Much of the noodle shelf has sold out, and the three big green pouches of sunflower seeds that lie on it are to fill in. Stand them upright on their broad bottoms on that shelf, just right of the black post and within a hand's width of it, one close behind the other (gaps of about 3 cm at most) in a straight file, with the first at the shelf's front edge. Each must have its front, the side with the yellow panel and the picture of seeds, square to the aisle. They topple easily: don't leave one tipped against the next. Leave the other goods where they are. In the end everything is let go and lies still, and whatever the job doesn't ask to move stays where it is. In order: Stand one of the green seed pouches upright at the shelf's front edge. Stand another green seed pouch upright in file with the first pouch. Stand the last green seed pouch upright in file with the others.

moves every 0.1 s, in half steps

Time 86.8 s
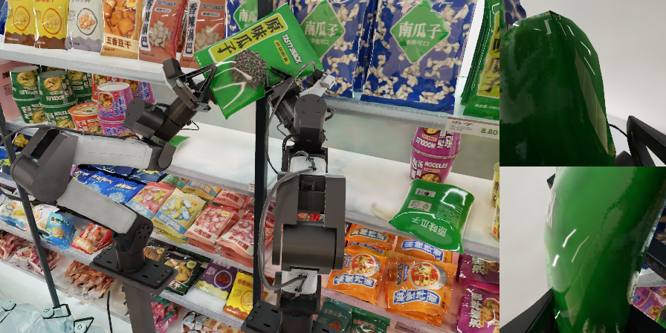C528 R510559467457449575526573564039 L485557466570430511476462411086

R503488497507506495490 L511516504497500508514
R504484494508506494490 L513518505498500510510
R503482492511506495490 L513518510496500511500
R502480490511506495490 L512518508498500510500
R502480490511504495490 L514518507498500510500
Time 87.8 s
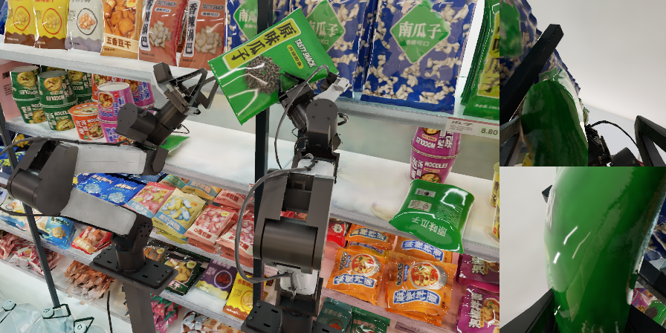C528 R521563466460452578533572561039 L478560468571431516482461409097

R543494453509502496490 L471556534472498506500
R528488438509500485490 L482570558457498508500
R522482430512500477490 L485584581448494512500
R506502439509500470490 L483590590443492509500
R477528453502492464490 L481594596439490509500
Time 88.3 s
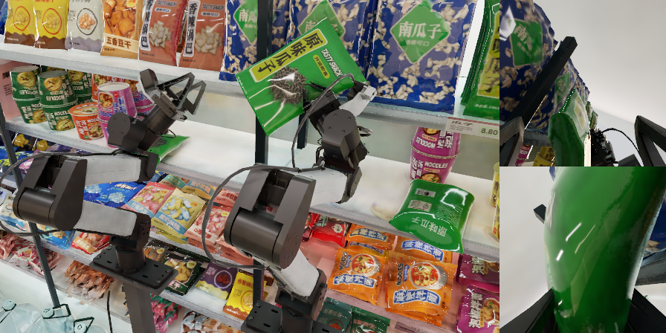C528 R532567462463458583543571555039 L471565472570434526489454412097

R463540466498490466490 L483592590440490508500
R467554475496492465490 L479596592440490507500
R473560479497494462490 L477600593437490506500
R478560485496496465490 L476600591439488505500
R484568489495496467490 L475600587439490505500
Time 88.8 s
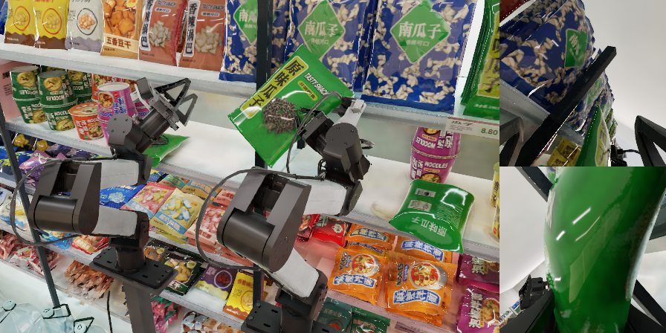C528 R528581460451474583555565552039 L465574483569444546500437423097

R489572490495496467490 L471600584440490502500
R493578490495496467490 L467602584440488502500
R494556492498496475490 L476592569447492499500
R499560494498494475490 L474598570447492499500
R504566494498494475490 L469602570445490498500
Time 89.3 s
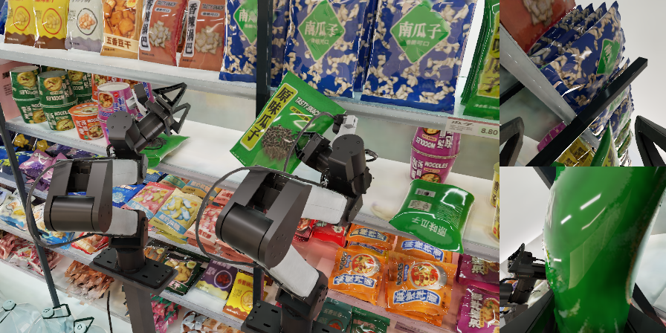C528 R528596459446487583564558551039 L460581492566455560507425435097

R508582494497494473490 L461610576443486499500
R503562492498494479490 L470598561448490496500
R507560497500492480490 L466600558448490496500
R514562503502490480490 L460604559447488494500
R523576507501490478490 L451610563446484495500
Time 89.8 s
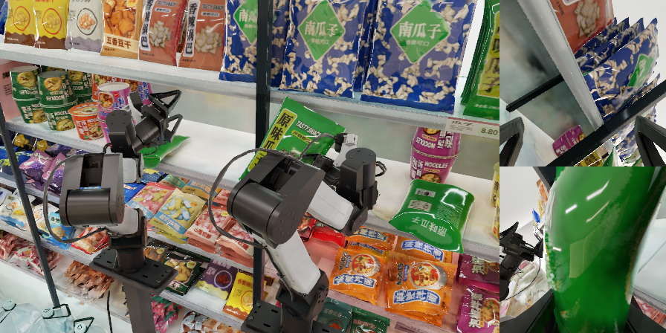C528 R531609460443495582568553551039 L454589500562466571513416448097

R513554501503490481490 L464596553452488495500
R522530515508490479490 L462596547454488494500
R531512532513488479490 L457596547455488496500
R549508548513486479490 L444602553451484497500
R536494537512490482490 L460584539459488496500
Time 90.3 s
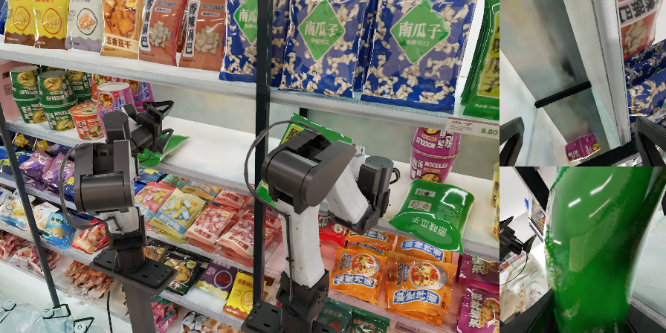C528 R541620467441501581571547552039 L445602509554483582516406470097

R527470532519488479490 L459584537459488496500
R519454533521484478490 L454586535459486496500
R524452544521480478490 L441592541457484497500
R523458558524480474490 L437600541455482496500
R513468566526478474490 L438606538452484495500
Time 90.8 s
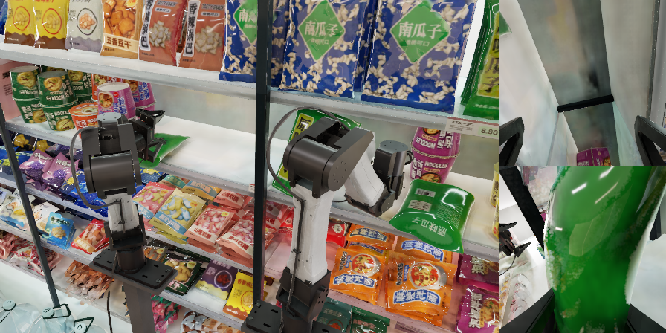C528 R549616478438500578575531559038 L436613516547500588518402490097

R508482569524476474490 L440602533455484496500
R511484571524478474490 L438600529455484496500
R514478572524480474490 L439602524455484496500
R515476574523482477490 L440604522454484494500
R506482550515486485490 L458588514461488495500
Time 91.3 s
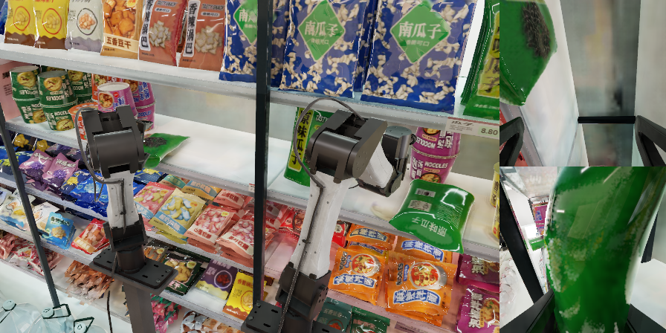C528 R555615494432500573573511568038 L424625522538517591518402511097

R503490542510488489490 L455592511461488495500
R503494542509488492490 L448596510458486494500
R508490553510488489490 L434604513454482494500
R503488538508488492490 L452590505460486493500
R496494521505490496490 L461586500463486494500
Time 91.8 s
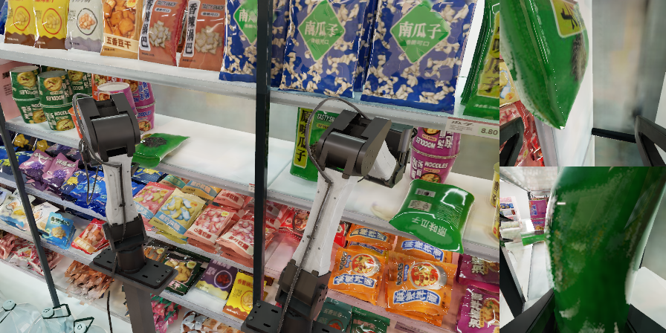C528 R558617503429500571571503571038 L415634526533531589518405527097

R492496508504492498490 L465584495465488494500
R492500506504492498490 L462586497465486494500
R490498507506492498490 L463582494466488493500
R490490507506492498490 L470574491469488494500
R489484505505492496490 L476568491473490492500
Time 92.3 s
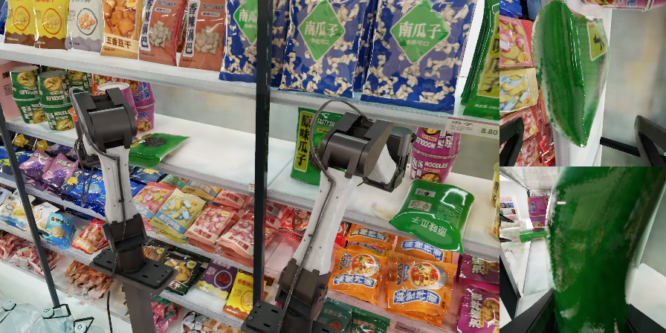C528 R559621505429500571571503571038 L409641528529540587517409537097

R491482504505492496490 L482564488473492494500
R491480504506492498490 L485562487474492491500
R490486502504492498490 L489556485477492493500
R489494500502492499490 L494552485479494492500
R487498499502492499490 L497548484481494491500
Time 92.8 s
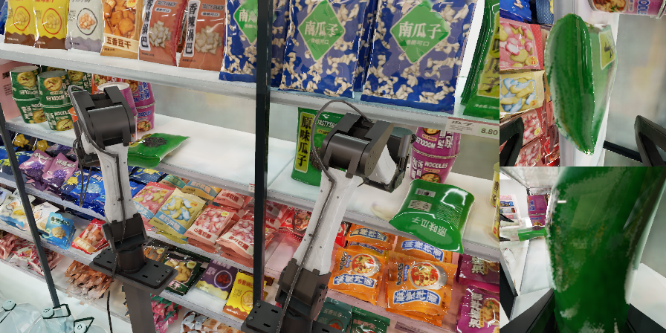C528 R559622505429501570570501571038 L407643528527543586517410540097

R487492499502492499490 L497548484481494491500
R487490499502492499490 L497546484482494493500
R487488499502492499490 L497546484481494491500
R488486497502492499490 L498542486483494492500
R488486497501492502490 L502530488489496494500
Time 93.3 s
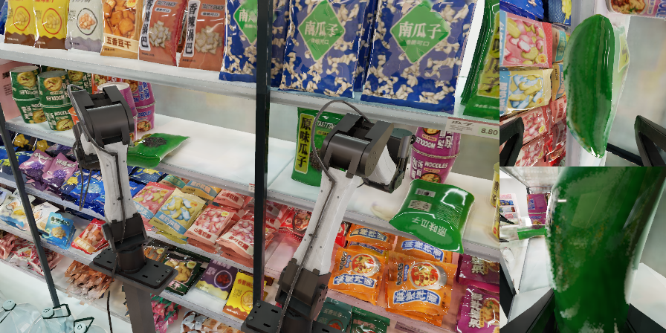C528 R559623506429501570570501571038 L406647527527548584514412546097

R488486497501492502490 L501516493494498496500
R488486498503494501490 L504510494
R490488498502494499490 L504508494
R495492498 L503508497
R499494498 L503506497
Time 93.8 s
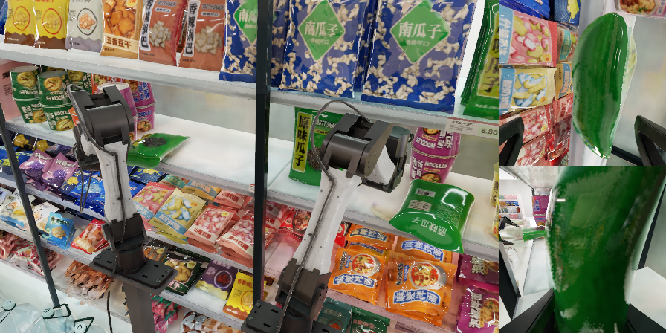C528 R557621505427500568568500573038 L406648526527549583513413548097

hold
hold
hold
L499496503
L499496503
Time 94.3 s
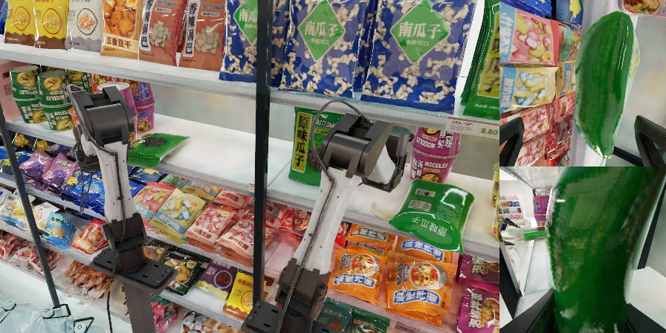C528 R557621505426500568568501574038 L407649526527550582512413549097

L501496502
R502496499 L501496502
R502496499
R502496499
R500496500 L499496503
R500496500500502500526 L505490517508500499500
